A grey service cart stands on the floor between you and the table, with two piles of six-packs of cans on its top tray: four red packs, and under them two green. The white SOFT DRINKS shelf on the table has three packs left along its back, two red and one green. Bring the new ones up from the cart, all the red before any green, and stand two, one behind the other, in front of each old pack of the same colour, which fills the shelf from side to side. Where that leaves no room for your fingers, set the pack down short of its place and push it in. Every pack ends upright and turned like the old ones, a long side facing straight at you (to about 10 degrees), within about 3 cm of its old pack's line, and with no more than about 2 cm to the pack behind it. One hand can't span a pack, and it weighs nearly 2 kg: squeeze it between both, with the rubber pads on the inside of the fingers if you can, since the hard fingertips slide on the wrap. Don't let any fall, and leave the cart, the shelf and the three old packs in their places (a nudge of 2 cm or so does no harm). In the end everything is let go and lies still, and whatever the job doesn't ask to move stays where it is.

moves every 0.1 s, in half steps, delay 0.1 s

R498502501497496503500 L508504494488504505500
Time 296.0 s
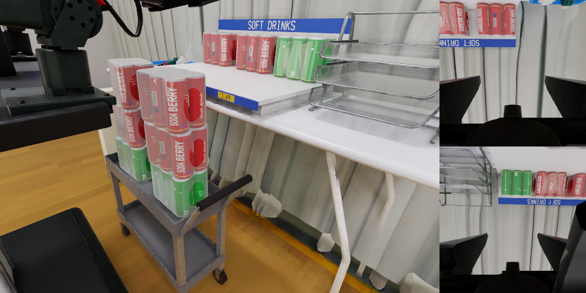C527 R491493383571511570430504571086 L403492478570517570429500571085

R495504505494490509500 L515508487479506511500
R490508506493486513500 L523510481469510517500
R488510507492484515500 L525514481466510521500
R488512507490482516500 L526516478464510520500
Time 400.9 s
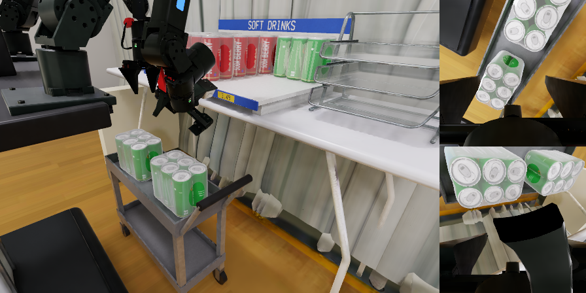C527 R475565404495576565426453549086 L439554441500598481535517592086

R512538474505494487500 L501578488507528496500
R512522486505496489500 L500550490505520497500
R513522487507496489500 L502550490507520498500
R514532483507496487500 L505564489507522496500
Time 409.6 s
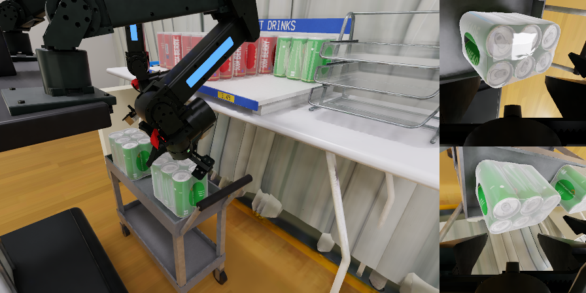C527 R477586390500570571418460540086 L457583418532581450564443448086

hold
hold
hold
R500516502 L500516500
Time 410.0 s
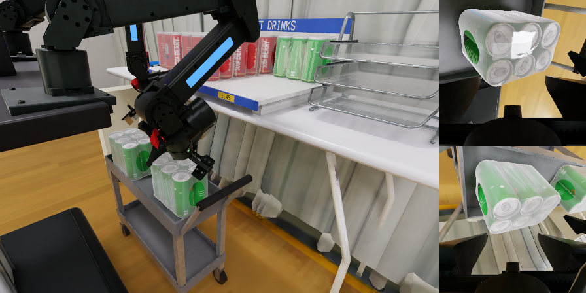C527 R477586390500570571418460540086 L456583418531580449564443449086

R499532504 L502532499
R497546503 L502548499
R497552503 L506554499499498498500
R498542501 L506542499
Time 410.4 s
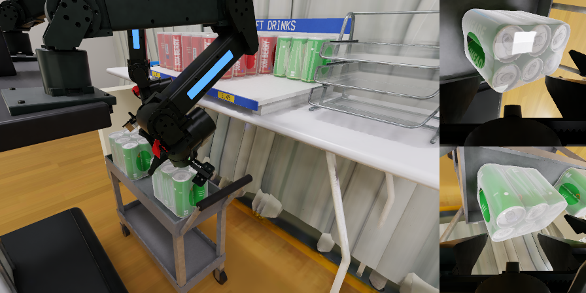C527 R477593390500570571417460540086 L456590418531580449564443449086

R498528501 L506526499
R494514507501500502500 L513510497
R489506510 L514504493496498499500
R487500511504500501500 L513498491
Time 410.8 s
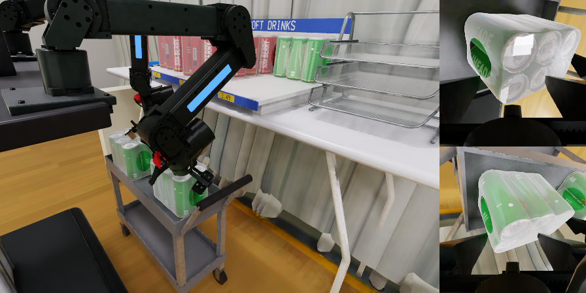C527 R476598391500570571418459540086 L458595418532580449564442450086

R487498511504498501500 L511496488494500499500
R478492513507494506500 L519486480491504494500
R467486517512488511500 L528476476486506488500
R456480518517482516500 L525470467482508488500
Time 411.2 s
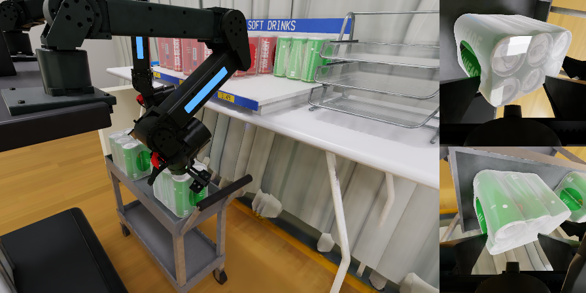C527 R475598392499570572418459539086 L460594416533577446563439452086

R443472521521478522500 L522464460476510488500
R440472516523468524500 L507464452467500490500
R436470511525460525500 L493464443460492494500
R435470507526452527500 L489462442457482492500
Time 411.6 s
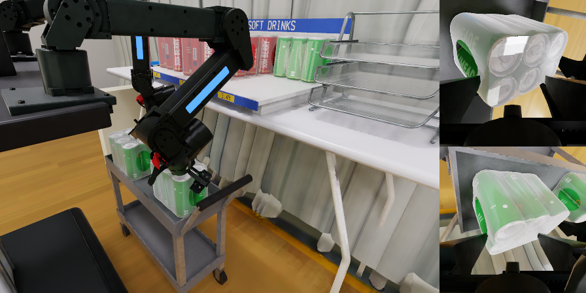C527 R475598392496569573417457536087 L460593416536575445564437456086

R433470504526448529500 L489464444455476491500
R439470506522454526500 L509462461464476485500
R441470504521462526500 L528460478474476479500
R450474504523472522500 L531470491472486489500
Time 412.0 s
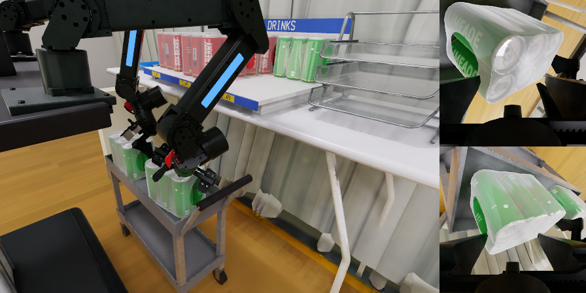C527 R475597391480566572412455517087 L456593414548567443571433480086

R456476504526480519500 L531478499466496498500
R462478505525486516500 L525484500460502505500
R468480505523488514500 L518490500461502509500
R474484504524490512500 L514494501462502511500
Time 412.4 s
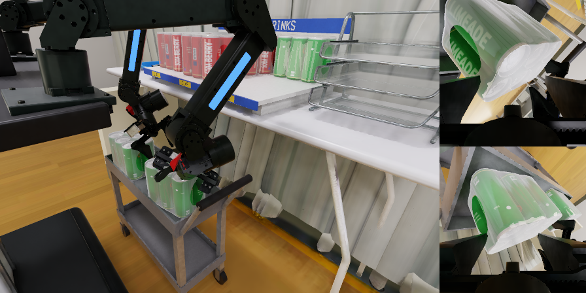C527 R475598390474561575411454507087 L456594416547559434577437499086

R479486501522490510500 L508498502462500513500
R485488501521490507500 L504502501461500515500
R489492502517490504500 L500504500463500518500
R477486503518490512500 L508496500473498508500
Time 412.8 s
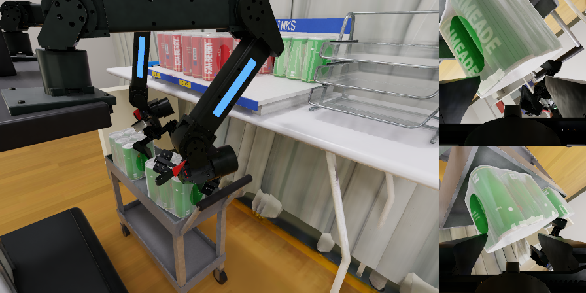C527 R475598390471555579411454500087 L457595417542546422584447514086

R465480502518488521500 L515486499484498496500
R452474501516488529500 L523478497491498486500
R443468498514488534500 L533470498495498478500
R439458504517490539500 L538456495492502473500
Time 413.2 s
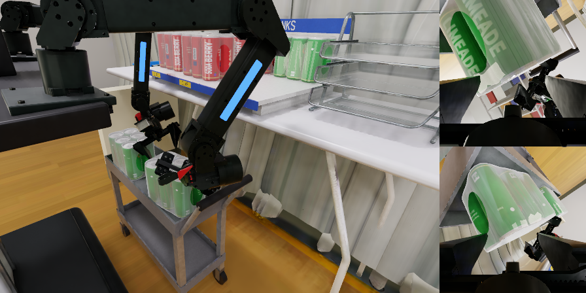C527 R475598389467550580412453493087 L457596418543541420585452521086

R435448507523492543500 L545442492492504467500
R432440510526494545500 L548432489489508462500
R431430514529496548500 L552420488485510459500
R428426515529500550500 L553412484484514457500
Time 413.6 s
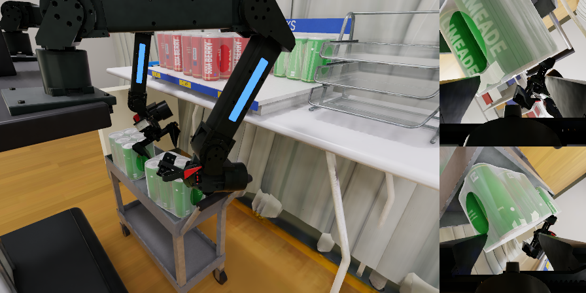C527 R476598389461547579414450487087 L457596418547540421583451525086

R427420519530502553500 L556406483483516453500
R429416520532504553500 L556400483483518453500
R431412522532504553500 L556394481481520450500
R431408522532506553500 L554390480483520451500
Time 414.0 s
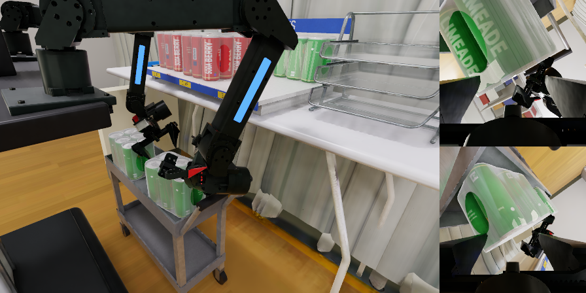C527 R476598389458545579415449485087 L457596418548539421583451527086

R430402524530508553500 L552386480483520451500
R430398524530508553500 L554384480483522451500
R432398525531508551500 L556382483485522451500
R500500500500500500500 L500500500500500500500
